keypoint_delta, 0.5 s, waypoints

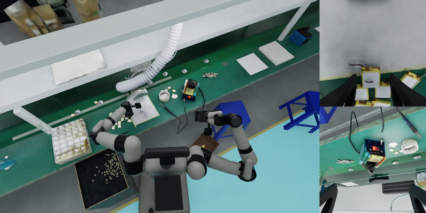R 266 933 464, -3 82 58, -100 -1 -3, 89. L -253 1250 618, 0 100 -1, 37 -1 -93, 41. Camera 1267, 0 87 49, 100 0 0

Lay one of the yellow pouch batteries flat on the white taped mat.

L501504501487501531510499473
